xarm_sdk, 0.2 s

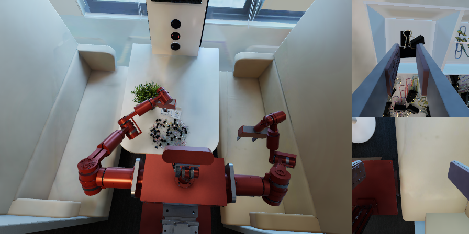R 331 -419 90, 4 0 -100, -2 -100 0, 94. L 537 121 41, 13 -6 -99, -13 -99 5, 18. Camera -105 40 1201, 46 0 -89, 5 -100 2
right.set_servo_cartesian([331.1, -418.7, 89.8, 179.8, -2.6, -1.2])
right.set_gripper_position(850)
left.set_servo_cartesian([536.6, 121.3, 40.9, 177.3, -7.6, -7.1])
left.set_gripper_position(161)

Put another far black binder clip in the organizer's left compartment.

right.set_servo_cartesian([330.8, -418.8, 89.5, 179.8, -2.5, -1.3])
left.set_servo_cartesian([536.7, 121.4, 33.8, 177.7, -7.7, -7.4])
left.set_gripper_position(0)
